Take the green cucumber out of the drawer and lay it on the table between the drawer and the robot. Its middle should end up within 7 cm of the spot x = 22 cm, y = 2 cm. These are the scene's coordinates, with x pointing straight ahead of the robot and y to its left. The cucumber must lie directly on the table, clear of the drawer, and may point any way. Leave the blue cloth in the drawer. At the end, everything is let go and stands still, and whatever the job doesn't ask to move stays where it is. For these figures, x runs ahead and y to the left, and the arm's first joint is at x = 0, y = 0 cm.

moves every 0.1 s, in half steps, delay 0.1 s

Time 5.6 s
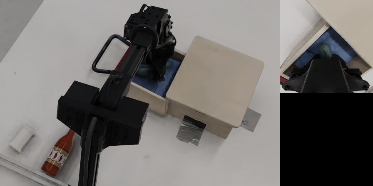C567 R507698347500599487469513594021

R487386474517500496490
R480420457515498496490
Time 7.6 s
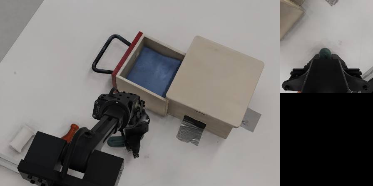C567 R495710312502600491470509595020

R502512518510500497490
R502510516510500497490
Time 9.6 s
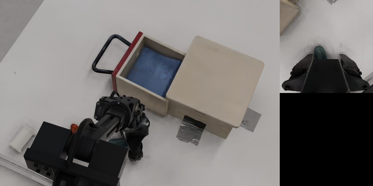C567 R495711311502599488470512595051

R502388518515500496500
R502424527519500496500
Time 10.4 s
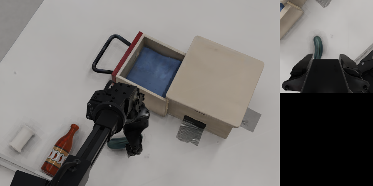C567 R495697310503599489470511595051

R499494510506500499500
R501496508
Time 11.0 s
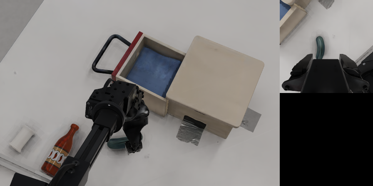C567 R494696311503600491469510595051

hold
hold
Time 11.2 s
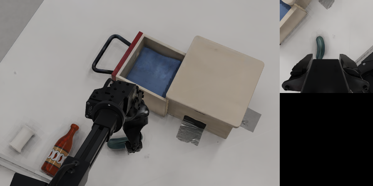C567 R494696311503600491469509595051

hold
hold
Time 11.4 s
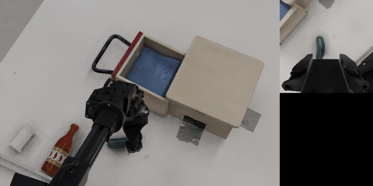C567 R494696311503600491469509595051

hold
hold
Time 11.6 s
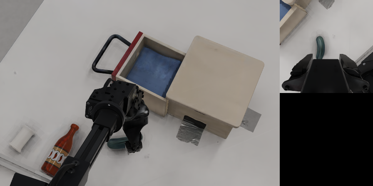C567 R494696311503600491469509595051

hold
hold
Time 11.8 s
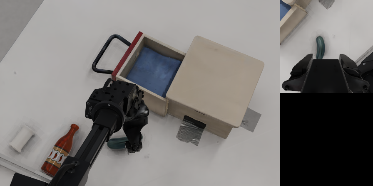C567 R494696311503600491469509595051

done
